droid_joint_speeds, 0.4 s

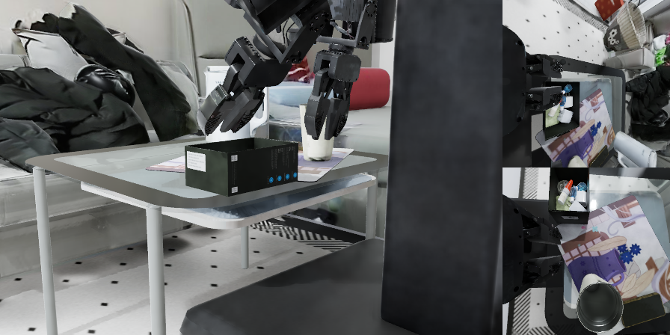R joints -18 -51 88 -133 -94 1 -76, 116 -81 77, 17 10 -98, 1 -99 -10, 29. L joints 57 55 -36 -132 30 -8 53, 109 197 114, 67 0 -74, 1 -100 0, 21. Camera -510 720 198, 71 -68 -18, -69 -72 0

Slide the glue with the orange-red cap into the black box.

[0.00, 0.00, 0.00, 0.00, 0.00, 0.00, 0.00, 0.64, 0.17, 0.09, 0.04, -0.14, -0.06, -0.02, 0.08, 0.64]
